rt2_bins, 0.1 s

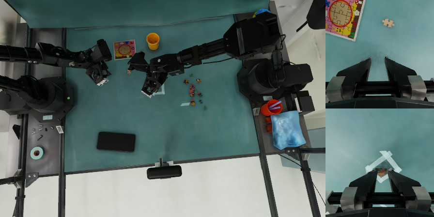R 17 -2 24, 0 2 -100, 76 -65 -1, 20. L 105 213 40, 13 -39 -91, -95 -32 0, 28. Camera -271 -8 861, 21 -1 -98, -10 -100 -1

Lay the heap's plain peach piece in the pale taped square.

0 128 128 127 128 128 128 193 128 128 128 128 128 128 150
